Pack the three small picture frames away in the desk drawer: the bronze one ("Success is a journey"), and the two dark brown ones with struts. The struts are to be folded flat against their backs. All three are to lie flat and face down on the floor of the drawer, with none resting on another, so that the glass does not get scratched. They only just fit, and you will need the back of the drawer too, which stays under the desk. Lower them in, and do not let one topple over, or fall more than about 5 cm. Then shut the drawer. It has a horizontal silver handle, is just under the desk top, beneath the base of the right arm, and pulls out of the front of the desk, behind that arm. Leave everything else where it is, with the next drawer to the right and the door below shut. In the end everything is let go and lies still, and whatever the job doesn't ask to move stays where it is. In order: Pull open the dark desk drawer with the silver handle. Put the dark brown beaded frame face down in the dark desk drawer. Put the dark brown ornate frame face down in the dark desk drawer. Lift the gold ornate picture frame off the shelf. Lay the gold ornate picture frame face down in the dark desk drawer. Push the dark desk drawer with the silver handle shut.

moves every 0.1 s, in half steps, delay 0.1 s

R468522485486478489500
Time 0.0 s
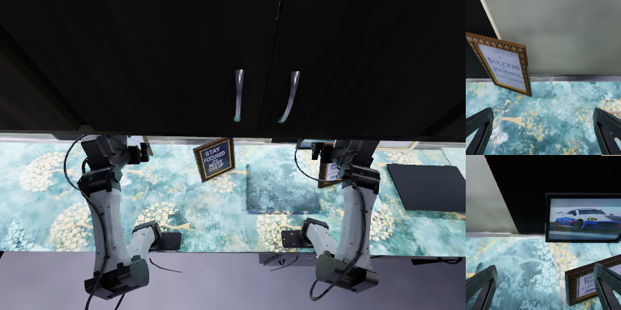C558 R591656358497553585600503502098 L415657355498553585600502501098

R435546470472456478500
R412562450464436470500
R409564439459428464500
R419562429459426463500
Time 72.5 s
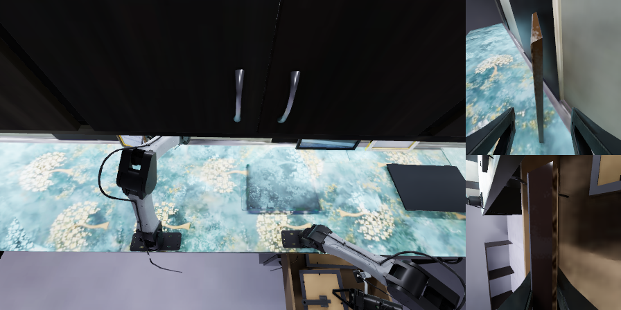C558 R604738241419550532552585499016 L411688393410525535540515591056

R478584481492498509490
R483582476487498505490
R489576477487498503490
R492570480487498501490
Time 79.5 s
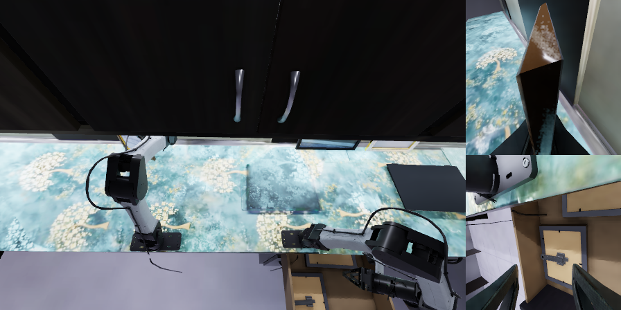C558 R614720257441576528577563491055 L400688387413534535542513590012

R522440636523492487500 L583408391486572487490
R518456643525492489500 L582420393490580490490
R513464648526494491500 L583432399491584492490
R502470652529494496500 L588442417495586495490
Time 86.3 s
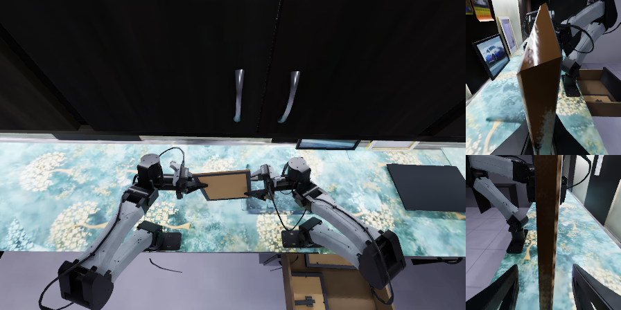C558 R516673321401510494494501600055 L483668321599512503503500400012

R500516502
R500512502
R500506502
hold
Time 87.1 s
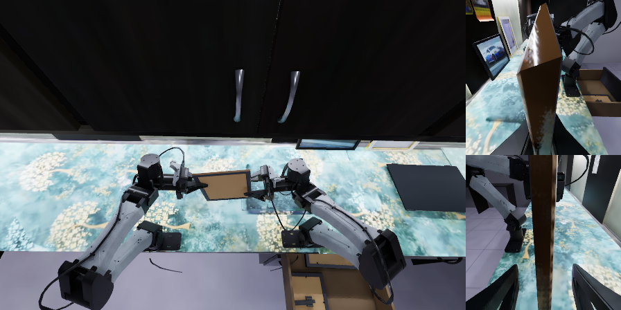C558 R516675322401510495496502600055 L483668321599512503503500400012

R500500498500498500460
R500502498500498500464
R500500498500498500484
R500500498500498500489
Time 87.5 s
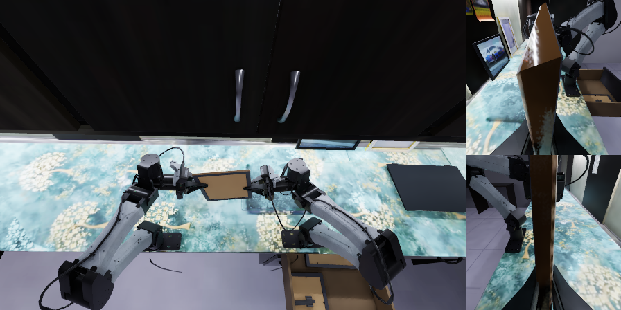C558 R516675322401510495496502600011 L483668321599512503503500400012

R500500498500498500489
R500500498500498500489
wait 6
L500500500500500500540
L500500500500500500540
L500500500498500502540
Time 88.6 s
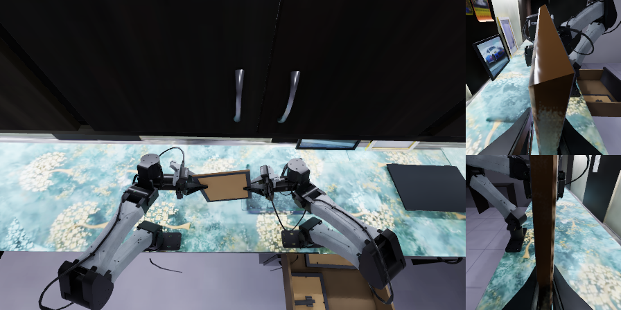C558 R516676322401511495495504600011 L483667321599511503503500400035

R500486502507500504490 L500502500498500502531
R500480502511500506490 L500502500498500502525
R500480502509500506490 L500502500496500501510
R498480502509500506490
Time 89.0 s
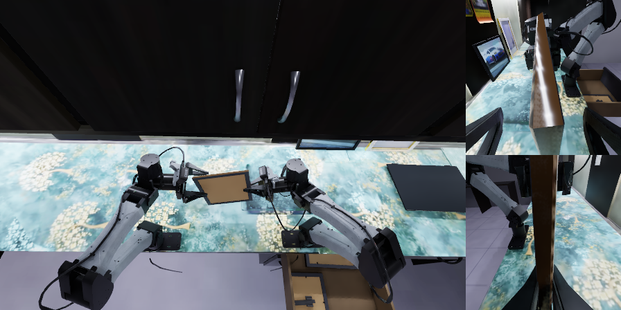C558 R516677321401513494495506600011 L483667321599511503503501400079

R498482502509500506490
R500486502507500504490
R500490502
R500494502
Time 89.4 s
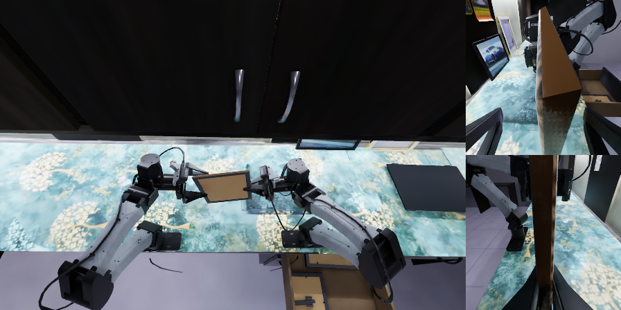C558 R516676321401511494494503600011 L483667321599512503503499400080

R522496501 L486500499
R547496502500498498490 L470502496500502502500
R564502487496492499490 L464498498502500500500
R566512469490484498490 L462496496
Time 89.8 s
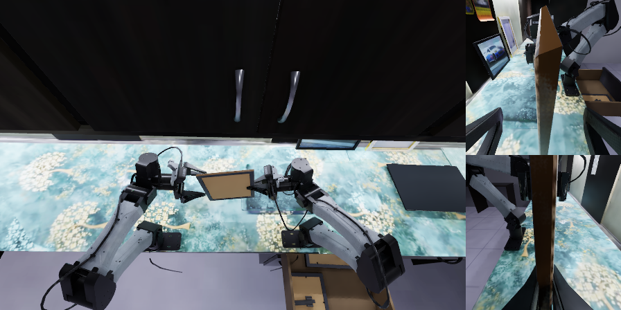C558 R520674323401510497497500600011 L481666322599512504504500400080

R547522434482470500490 L478504489
R530526408473460500490 L488508487
R503534380470448489490 L497510485
R486536364466440478490 L498506491
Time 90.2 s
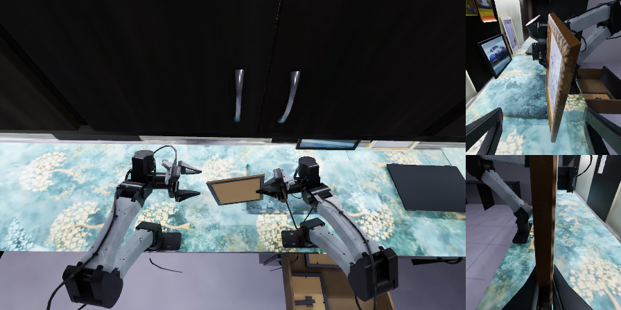C558 R527676318401511488488500599011 L477666322599512504504500400080

R478538344469432465490 L499504496
R484546337470430451490
R505548335478432440490
R522542339483434435490
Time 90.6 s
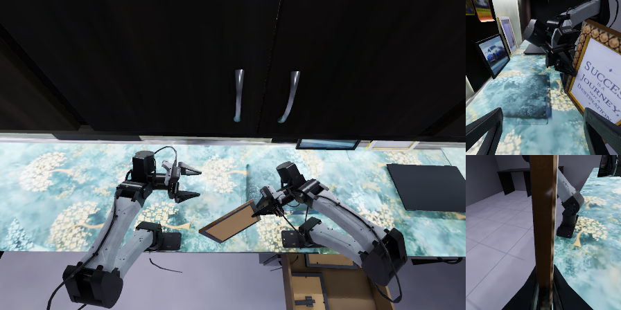C558 R521680295416523451452510587011 L477666321599512503503500400080

R548540345488438432490
R567540349491440427490
R588540357496440425490 L500504500
R603538365498442422490 L500504500
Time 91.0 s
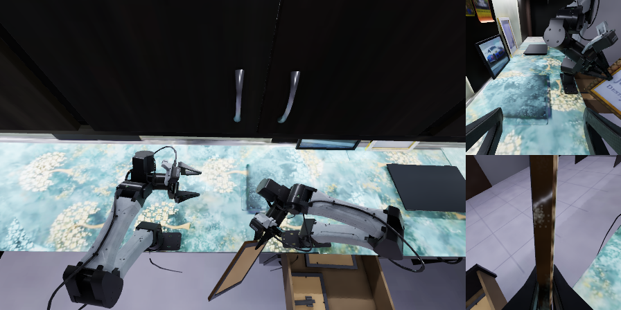C558 R525684269449542425426523563011 L477666321599512503503500400080

R621542375503444421490
R633544385509444422490
R648550401514444423490
R655554415520444427490
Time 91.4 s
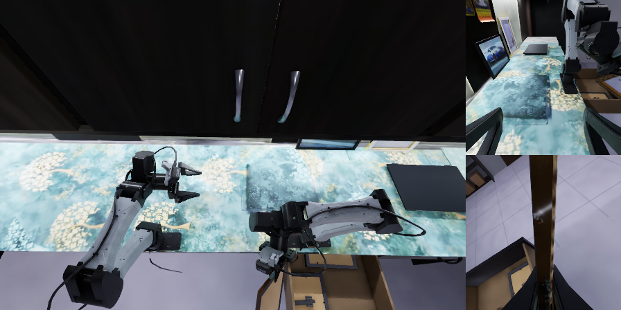C558 R540689247492554416416541534011 L477666321599512502503500400080

R669560436525444430490
R680566453529444433490
R689574479532442437490
R693572497533442442490
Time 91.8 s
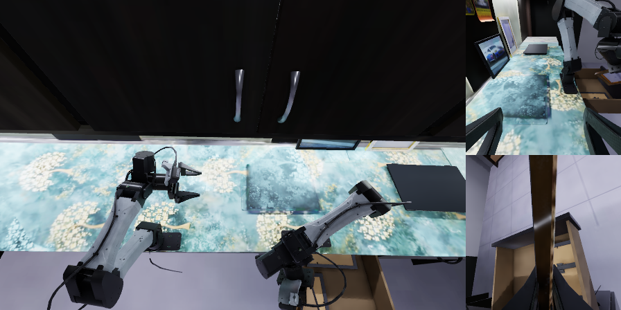C558 R564697233535559427419558507011 L477667321599512502503499400080

R689570514532440446490
R687564524532440448490
R675568532538444447490
R665570533544448446490
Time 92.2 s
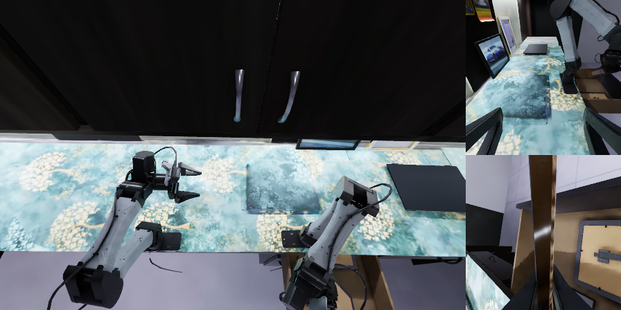C558 R592710232568559456430570486011 L477667321599512502503499400080

R642588545561460452490
R621602557576468459490
R579568552564484471490
R545526540544496477490
